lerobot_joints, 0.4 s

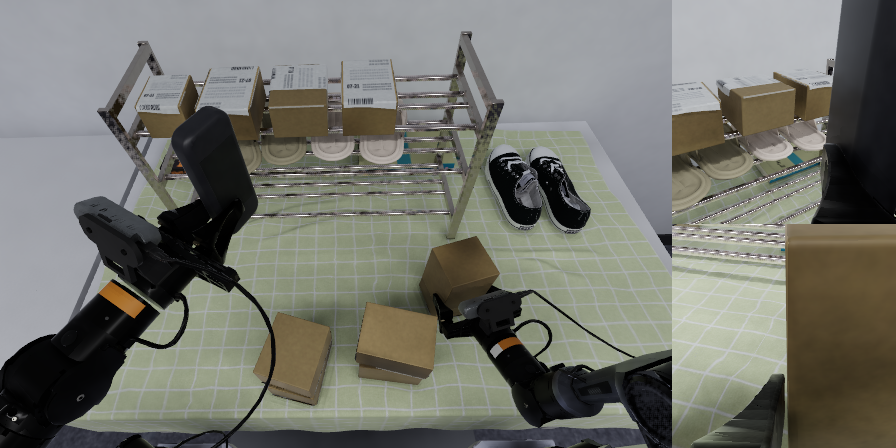R joints 16 92 -2 0 -66 1, 290 -214 96, 89 27 -37, 29 -96 0, 93. L joints -32 44 -48 -3 6 3, 257 150 420, 86 -51 0, -51 -86 1, 24. Camera -5 7 749, 58 3 -82, 0 -100 -3
{"right_j1.pos": 16.3, "right_j2.pos": 92.5, "right_j3.pos": -2.3, "right_j4.pos": -0.3, "right_j5.pos": -65.7, "right_j6.pos": 0.7, "right_grip.pos": 93, "left_j1.pos": -31.9, "left_j2.pos": 44.5, "left_j3.pos": -47.7, "left_j4.pos": -3.2, "left_j5.pos": 6.1, "left_j6.pos": 2.9, "left_grip.pos": 24}

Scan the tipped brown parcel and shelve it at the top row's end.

{"right_j1.pos": 16.5, "right_j2.pos": 88.5, "right_j3.pos": -3.6, "right_j4.pos": -0.2, "right_j5.pos": -61.5, "right_j6.pos": 0.8, "right_grip.pos": 94, "left_j1.pos": -31.8, "left_j2.pos": 45.0, "left_j3.pos": -48.1, "left_j4.pos": -3.4, "left_j5.pos": 6.7, "left_j6.pos": 2.9, "left_grip.pos": 0}
